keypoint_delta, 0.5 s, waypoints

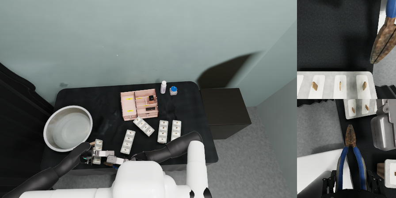R -173 1115 110, -48 87 8, 17 1 99, 65. L -395 1172 164, -16 99 0, 4 0 -100, 61. Camera 1227, 0 88 47, 100 0 0

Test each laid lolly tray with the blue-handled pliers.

R500500500507501540493500459 L502508499499499539502500457
